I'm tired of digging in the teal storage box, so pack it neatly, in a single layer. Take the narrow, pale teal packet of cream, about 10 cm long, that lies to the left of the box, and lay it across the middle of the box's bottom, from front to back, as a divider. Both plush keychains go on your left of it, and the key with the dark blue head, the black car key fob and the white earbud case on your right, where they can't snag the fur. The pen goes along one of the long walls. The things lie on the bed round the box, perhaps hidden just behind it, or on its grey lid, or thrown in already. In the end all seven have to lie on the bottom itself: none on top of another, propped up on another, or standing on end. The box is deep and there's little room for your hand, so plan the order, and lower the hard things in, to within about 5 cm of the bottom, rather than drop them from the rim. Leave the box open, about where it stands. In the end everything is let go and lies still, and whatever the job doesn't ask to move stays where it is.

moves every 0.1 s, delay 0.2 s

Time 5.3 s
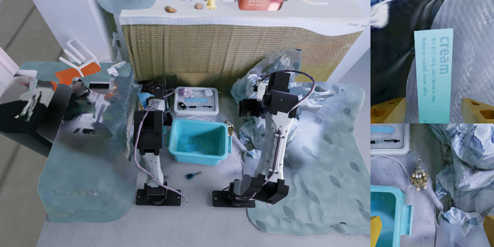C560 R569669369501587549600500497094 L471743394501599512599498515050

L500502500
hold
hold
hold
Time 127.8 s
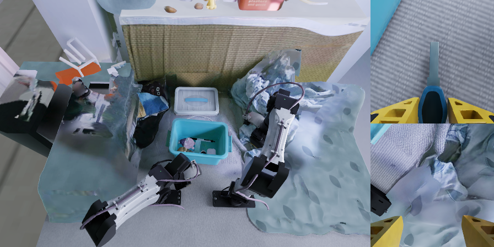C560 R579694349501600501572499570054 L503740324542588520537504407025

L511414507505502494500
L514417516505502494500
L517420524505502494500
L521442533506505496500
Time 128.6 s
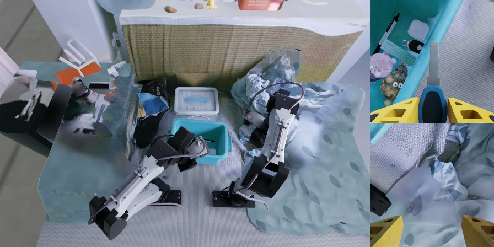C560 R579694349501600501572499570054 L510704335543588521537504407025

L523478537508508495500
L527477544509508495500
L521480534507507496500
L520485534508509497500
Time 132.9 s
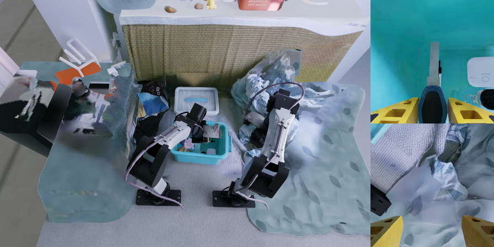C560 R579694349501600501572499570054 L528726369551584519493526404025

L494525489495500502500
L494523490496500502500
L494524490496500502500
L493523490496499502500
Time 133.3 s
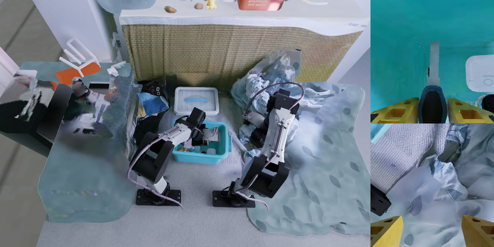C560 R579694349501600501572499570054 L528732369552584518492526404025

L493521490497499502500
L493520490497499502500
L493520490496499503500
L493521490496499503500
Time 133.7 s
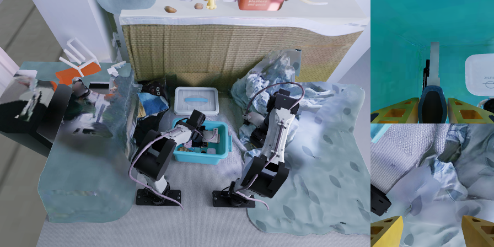C560 R579694349501600501572499570054 L528735369552583518492526404025

L493518491496499503500
L493514490496499502500
L493511491497499502500
L493511491497499502500
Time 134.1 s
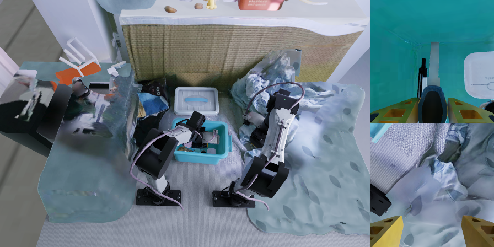C560 R579694349501600501572499570054 L528738368552584517492525403025

L493511491497499502500
L493510491497499502500
L494508493497499502500
L497505496
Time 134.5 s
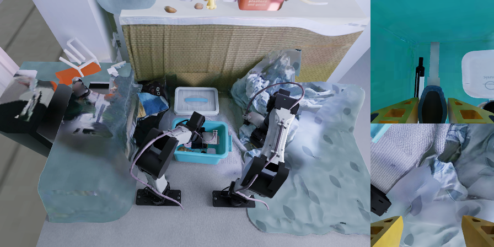C560 R579694349501600501572499570054 L527739367551584516492524403025

L498503498
L498502498
L499501499
hold
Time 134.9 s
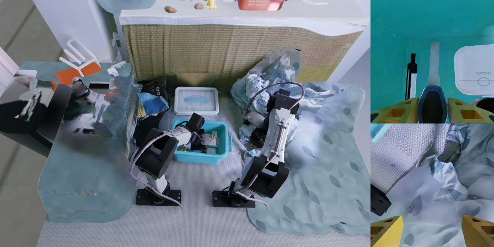C560 R579694349501600501572499570054 L527740366551585516492523403025

hold
hold
hold
L499501499500500501514
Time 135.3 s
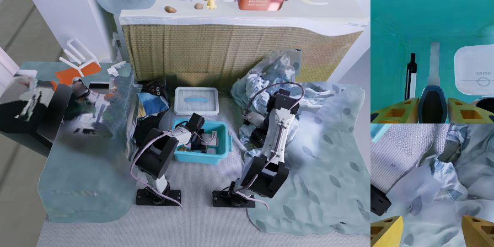C560 R579694349501600501572499570054 L527740366551585516493522403025

L500501500500500500508
hold
hold
hold
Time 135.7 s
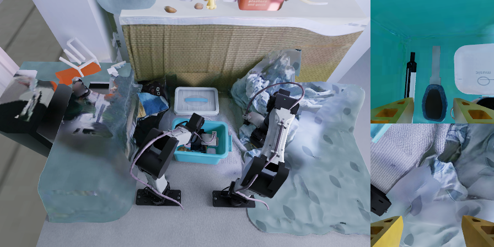C560 R579694349501600501572499570054 L527740366550585516493522403034

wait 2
L500491500
L501483500
L501466500
L504449503504501498500
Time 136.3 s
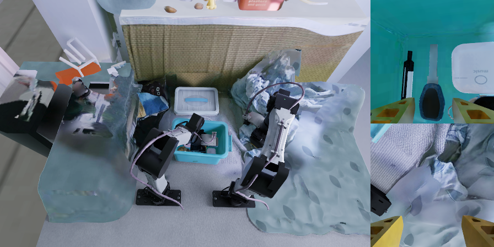C560 R579694349501600501572499570054 L526741365549586513493519402033

L503436507507501496500
L502430509509501495500
L491436507507502502506
L481442507506503510506
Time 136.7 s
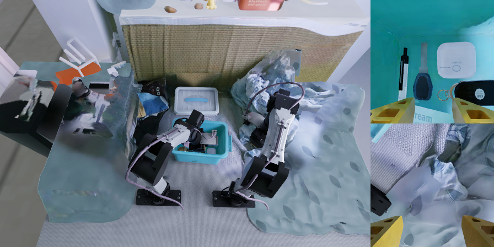C560 R579694349501600501572499570054 L523729361547588509493515401033

L472442508506504515511
L466439510508505517508
L462437511509506518511
L460437510509506518508
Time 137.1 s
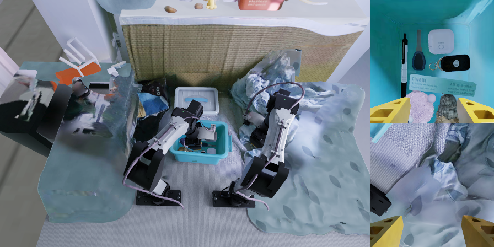C560 R579694349501600501572499570054 L516716358533594502490506401043

L458440508507507520511
L457444507506507521508
L472463510506506515500
L485480512507505508500
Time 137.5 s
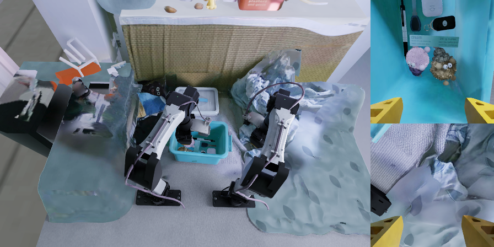C560 R579694349501600501572499570054 L500694356510600500485501401059

L494491509505504503500
L496493505504503501500
L498492504503503500500
L498492504503502500500
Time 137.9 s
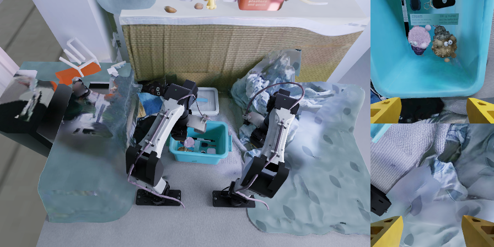C560 R579694349501600501572499570054 L497691358503600502483503402059

L499493503503502500500
L500496502
L500497500
L500498500
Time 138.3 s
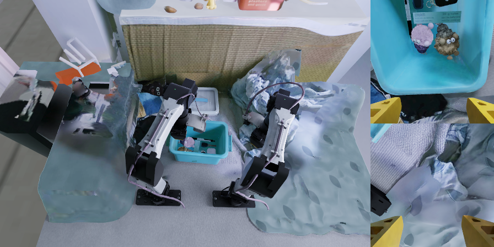C560 R579694349501600501572499570054 L497690359503600505481505402059

hold
hold
hold
hold
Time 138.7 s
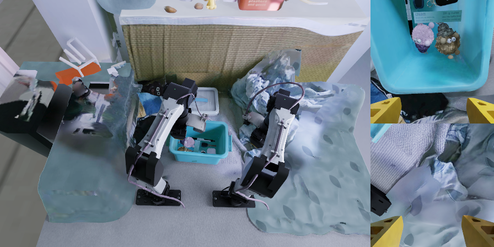C560 R579694349501600501572499570054 L497690359503600505481506402059

hold
hold
hold
hold
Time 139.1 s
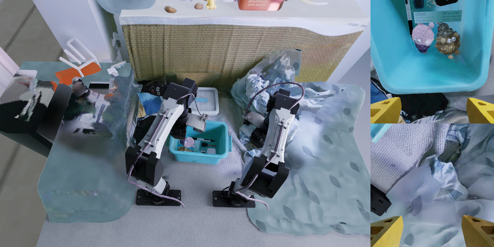C560 R579694349501600501572499570054 L497690359503600505481506402059

hold
hold
hold
hold
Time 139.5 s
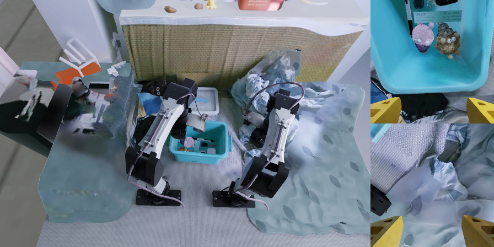C560 R579694349501600501572499570054 L497690359503600505481506402059

done
